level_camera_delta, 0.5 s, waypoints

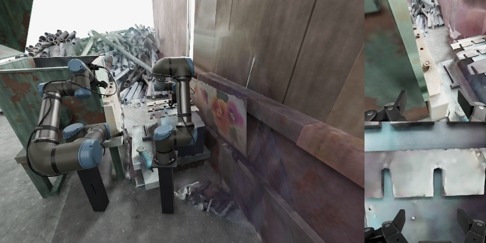R -56 660 1466, 5 100 8, 97 -7 23, 88. L -584 336 1110, -12 59 80, 99 10 7, 87. Camera 742, 0 48 88, 100 0 0

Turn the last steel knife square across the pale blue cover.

R461366513532503507500 L500500500500500500501
